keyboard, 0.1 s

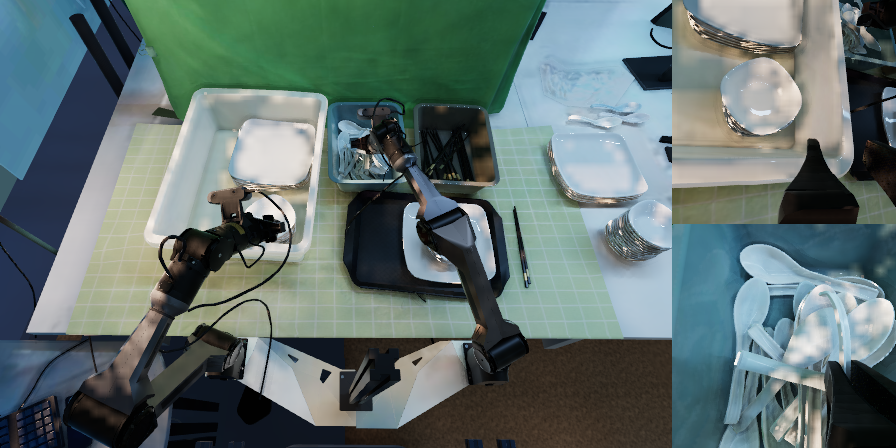R 114 840 708, -2 84 54, 100 -1 6, 11. L -144 696 370, 31 74 60, 94 -34 -6, 39. Camera 925, 0 88 47, 100 0 0

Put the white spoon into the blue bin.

R> z17
